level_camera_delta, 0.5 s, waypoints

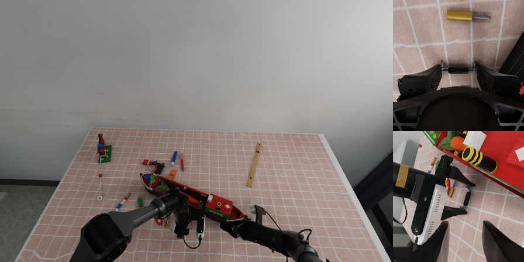R 103 769 286, -80 46 39, 57 78 24, 30. L -48 877 326, 8 100 -1, 12 0 99, 59. Camera 890, 0 71 70, 100 0 0

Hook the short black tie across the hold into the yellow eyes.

R499500501500500500499 L500464500500499500460
